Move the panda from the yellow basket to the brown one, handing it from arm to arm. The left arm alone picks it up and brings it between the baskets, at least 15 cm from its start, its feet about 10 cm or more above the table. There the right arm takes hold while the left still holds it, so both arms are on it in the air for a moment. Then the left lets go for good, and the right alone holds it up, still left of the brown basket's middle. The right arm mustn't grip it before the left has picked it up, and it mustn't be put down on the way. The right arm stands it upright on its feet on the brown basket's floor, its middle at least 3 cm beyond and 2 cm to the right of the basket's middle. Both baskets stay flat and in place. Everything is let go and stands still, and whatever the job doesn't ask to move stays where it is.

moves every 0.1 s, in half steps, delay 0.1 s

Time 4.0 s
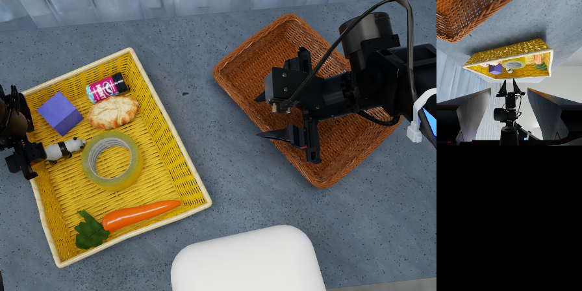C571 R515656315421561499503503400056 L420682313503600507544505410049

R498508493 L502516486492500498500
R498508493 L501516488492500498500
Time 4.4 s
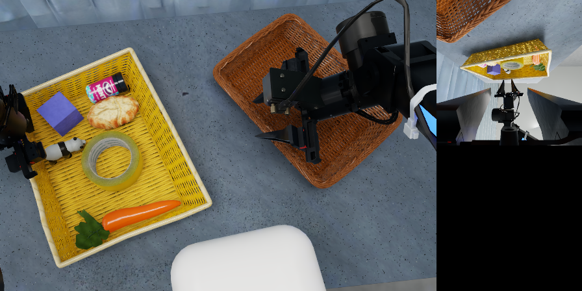C571 R515656314421561497504502400056 L420682313504600506544504410049

R497504495 L503512490
R499502498 L501506496
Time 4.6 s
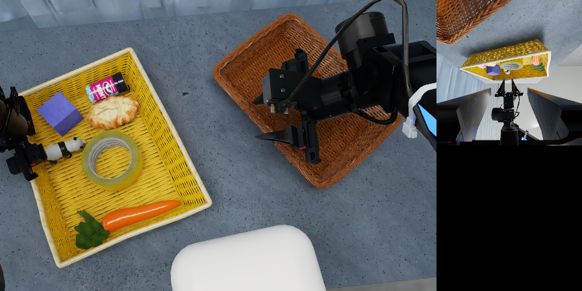C571 R515657314421561497505501400056 L420683312505600504545502410049

hold
hold
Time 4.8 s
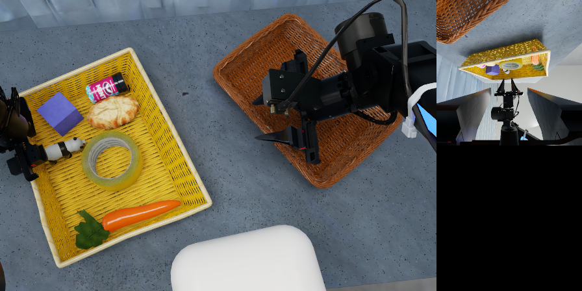C571 R515657314421561496505500400056 L420684312505600504544501410049

hold
hold
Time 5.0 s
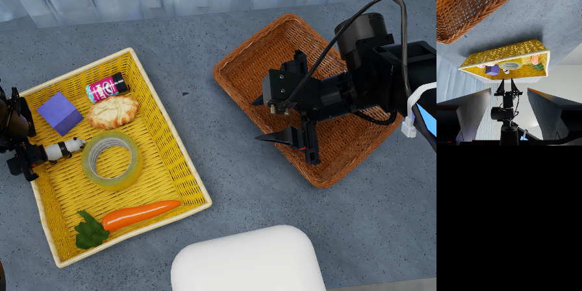C571 R515657314421561496505500400056 L420684312504600503544501410049

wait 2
L505514505507496506506
L509528513513494512506
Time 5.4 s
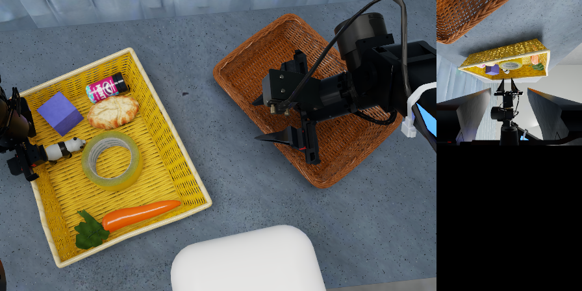C571 R515657314421561496505500400056 L420684311504600503545501411050

L509534521522490518500
L502530525526490519500
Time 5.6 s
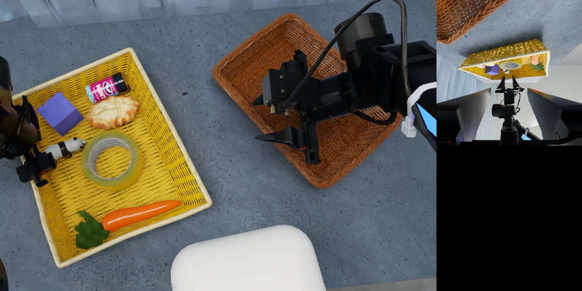C571 R515657314421561496505500400056 L422689311500600505546504411054

L496520524521490516500
L493516519514494508500
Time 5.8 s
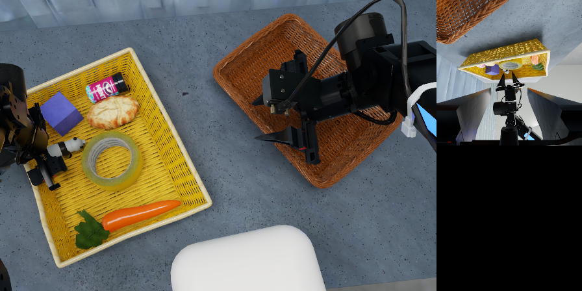C571 R515657314421561496505500400056 L423691311495599510548511413055

L494512513509498505500
L495512509
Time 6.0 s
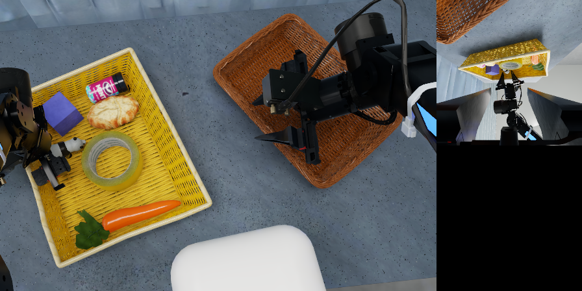C571 R515657314421561496505500400056 L422694313492599514549516414055

L496512507
L499516504
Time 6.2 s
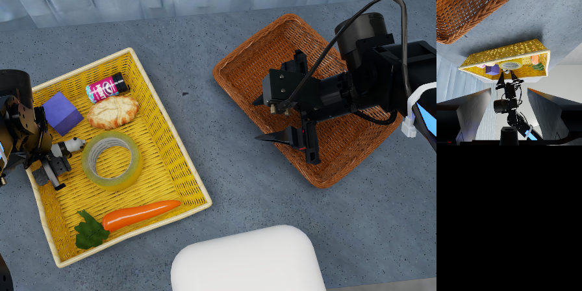C571 R515657314421561496505500400056 L422695313491598515549518415055

L499516502
L499514504
